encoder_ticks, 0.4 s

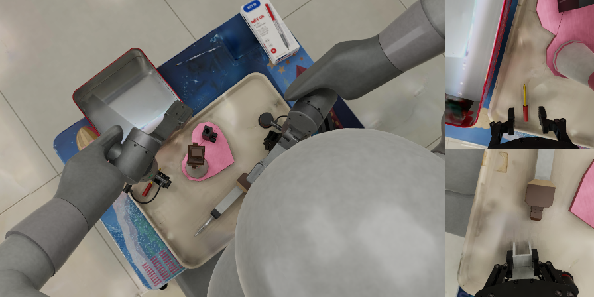R joints 50 43 -118 -98 11 27 22, 178 -128 38, -9 25 -97, 94 34 0, 26. L joints -57 27 111 -84 -67 54 7, 303 119 55, 0 0 -100, -92 -39 0, 35. Camera 107 74 1241, 13 -9 -99, -59 -81 0
2622,2538,706,929,2171,2352,2297,26,1397,2359,3313,1097,1284,2659,2125,35

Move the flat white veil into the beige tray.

2616,2532,706,944,2171,2345,2293,20,1397,2359,3313,1097,1284,2659,2125,35
